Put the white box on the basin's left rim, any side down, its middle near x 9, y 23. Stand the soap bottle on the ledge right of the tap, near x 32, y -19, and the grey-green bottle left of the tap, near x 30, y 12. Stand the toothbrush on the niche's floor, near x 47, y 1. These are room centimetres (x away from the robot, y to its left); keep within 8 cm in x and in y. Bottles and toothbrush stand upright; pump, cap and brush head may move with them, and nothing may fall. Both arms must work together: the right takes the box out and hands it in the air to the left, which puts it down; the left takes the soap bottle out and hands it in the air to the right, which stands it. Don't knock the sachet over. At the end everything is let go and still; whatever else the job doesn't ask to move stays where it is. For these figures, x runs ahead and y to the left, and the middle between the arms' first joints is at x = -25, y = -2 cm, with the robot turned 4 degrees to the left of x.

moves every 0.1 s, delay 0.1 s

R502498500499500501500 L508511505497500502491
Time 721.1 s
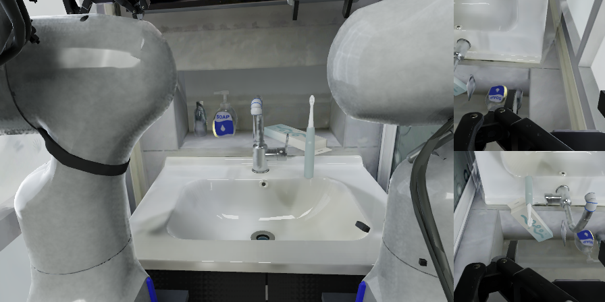C520 R544497413502587550400499506089e552454262 L447499419505589545400503505089e453452270

R505496499498499501500 L517523509493499503491
R506495499 L519525511492499504493
R508493499496498502500 L525530515491498504491
R509491498495498501500 L529532518491497504491
R510489499494497502500 L532534519491497504493
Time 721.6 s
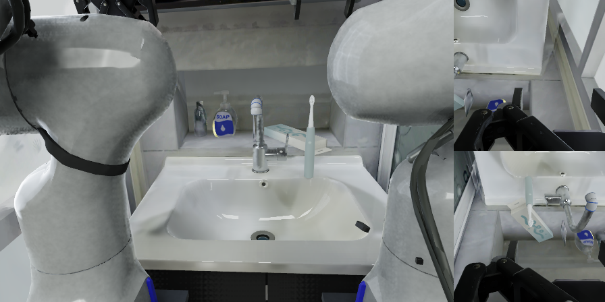C520 R545497412501587549400497506089e553453262 L452508421500593537400498505070e454446277

R508489500495498501500 L526525516493498502500
R510489501495498501500 L527524516493497502491
R511489500495497500500 L529524516493497502491
R512489500494497500500 L534527517493496503493
R511490500495498500500 L529521515495497502500
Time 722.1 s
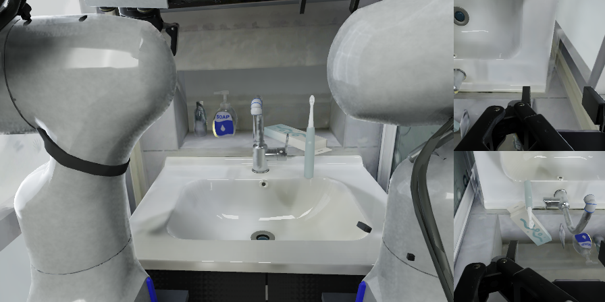C520 R547495412498589546400495505089e554452263 L460519424494596528400493503061e456438287

R512489500495498500500 L531523515495497502491
R514489500495497500500 L532525514495497502491
R516488499494497500500 L536528514495496502493
R514489500495498499500 L530521512496497501500
R515489500495498499500 L532523511497496502500
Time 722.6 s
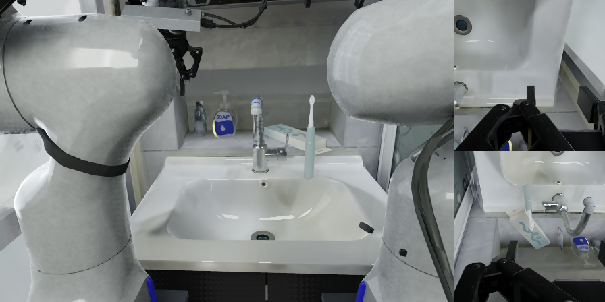C520 R549492411495591542400493503089e555450265 L469530426490597520401489501052e458432299

R516489500494497499500 L533524509497496502500
R519488499494497499500 L537528508498496503500
R517489500495498499500 L530521508499497502500
R517489500495498498500 L531522506500497502500
R518489499494497498500 L532522503502496502500
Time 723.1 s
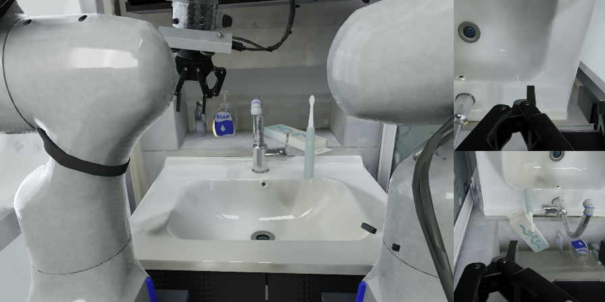C520 R552490411493592538400491501089e556448267 L480540427486598516401486498052e461429310

R520489498494497498500 L536525501503496503500
R518490499495497498500 L529519501503497502500
R518490500495497498500 L530519496505497502500
R519489499495497498500 L531519493507497502500
R521488498494497498500 L535522488510496502500
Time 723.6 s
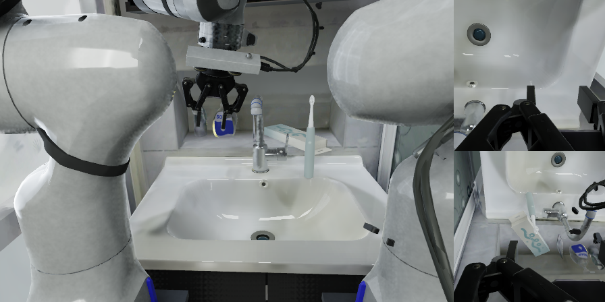C520 R556488411491593535400491499089e556446269 L490549425483597517401484495052e464427317

R518490499495498498500 L527517489508497502500
R519490499495497498500 L527516487510497501500
R519491498495497498500 L527514486513497501500
R521490498495497498500 L532515483516497501500
R519491498496497498500 L524511486513497501500
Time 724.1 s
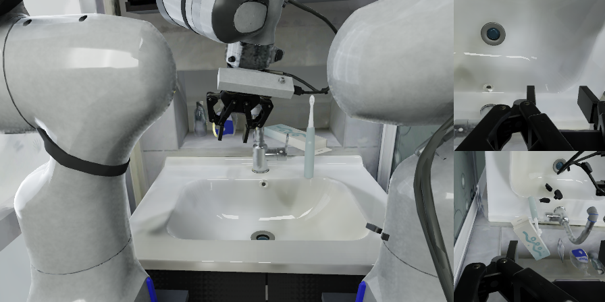C520 R560486410490595530400491497089e557444272 L504557419480594528402482490052e468428318

R520491498496497497500 L527509492513497500500
R520491497496497497500 L531507499515497499500
R522491497495497497500 L538508503517497499500
R519492497496497497500 L531506503513498499500
R519492498496497497500 L536503509512497498500
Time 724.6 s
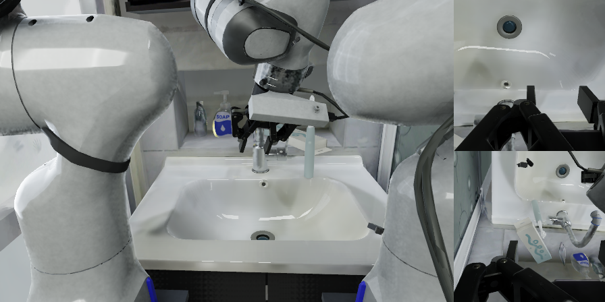C520 R563485409490596528400492495089e558443273 L514561415478589541403483486052e475429317

R518493497497497496500 L540501517512497497500
R520493497497497496500 L547501522513497496500
R520494496497497496500 L551500526513497495500
R520494496497497496500 L551498529512497495500e535512517
R519494496497497496500 L550496533512497495500e539516509
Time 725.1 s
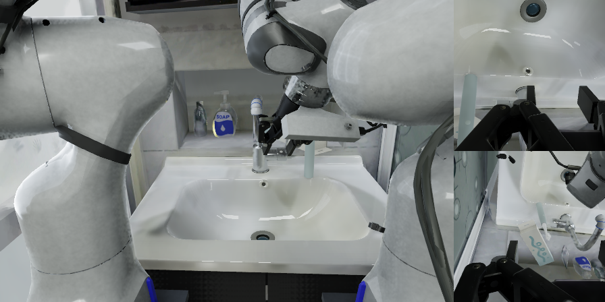C520 R567485409492596526401494492089e558442274 L529563420479582554403487481052e486432320

R516495497498498497500 L536495527510498496500
R515495497498498497500 L534493530510498497500
R515495497498498497500 L534493533511499497500
R516495497498498496500 L537493536512499497500
R515495497498498497500 L531495532511498498500
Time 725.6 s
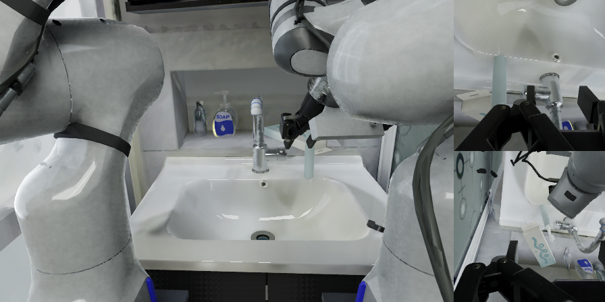C520 R570485409493596526401496490089e558442274 L540562428481579559403493478052e494436323

R514495497498498497500 L527496529510498498500
R513496497498498497500 L525497526509498498500
R513496497498498497500 L524497525508498498500
R512496497498498497500 L522497523507498498500
R512496497498499497500 L520498521507499498500
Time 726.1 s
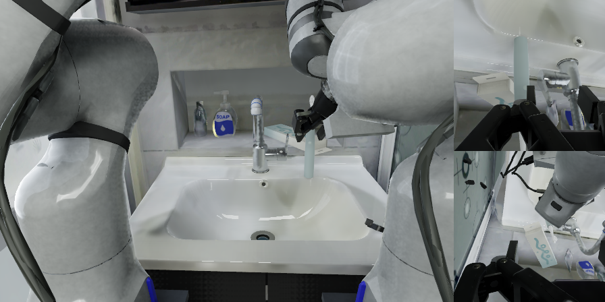C520 R571485408494597526401497489089e558442274 L548560436481574564403496477052e503441323

R512496497498499497500 L517499518506499498500
R511496496499499498500 L516500516505499498500
R511496497 L515500515505499498500
R511496496 L515499514504499498500
R511496496499499498500 L515499514504499497500
